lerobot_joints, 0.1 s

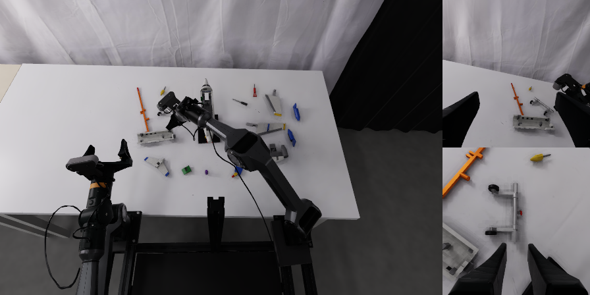R joints 41 145 -127 -14 48 4, 438 133 65, 47 24 -85, 72 -66 21, 27. L joints 5 5 1 -20 3 8, 192 315 230, 99 12 -5, 13 -98 17, 100. Camera -191 -29 918, 49 -1 -87, 2 -100 2
{"right_j1.pos": 40.9, "right_j2.pos": 145.1, "right_j3.pos": -127.3, "right_j4.pos": -13.6, "right_j5.pos": 48.2, "right_j6.pos": 4.0, "right_grip.pos": 27, "left_j1.pos": 5.1, "left_j2.pos": 4.7, "left_j3.pos": 0.5, "left_j4.pos": -20.4, "left_j5.pos": 2.8, "left_j6.pos": 8.2, "left_grip.pos": 100}

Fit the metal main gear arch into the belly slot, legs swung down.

{"right_j1.pos": 41.2, "right_j2.pos": 145.9, "right_j3.pos": -126.7, "right_j4.pos": -14.6, "right_j5.pos": 46.4, "right_j6.pos": 5.1, "right_grip.pos": 27, "left_j1.pos": 5.1, "left_j2.pos": 4.7, "left_j3.pos": 0.5, "left_j4.pos": -20.4, "left_j5.pos": 2.8, "left_j6.pos": 8.2, "left_grip.pos": 100}
